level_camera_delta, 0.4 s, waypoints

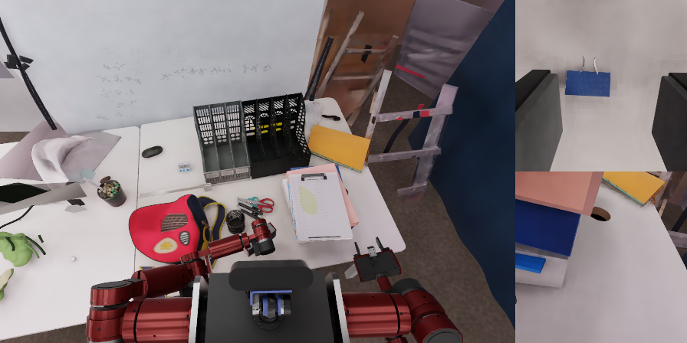R 462 1150 385, -3 35 94, 94 -30 14, 78. L 17 1266 407, 1 100 0, -79 1 -61, 38. Camera 1311, 1 84 54, 100 -1 0

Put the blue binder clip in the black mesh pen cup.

L499508500500508501501
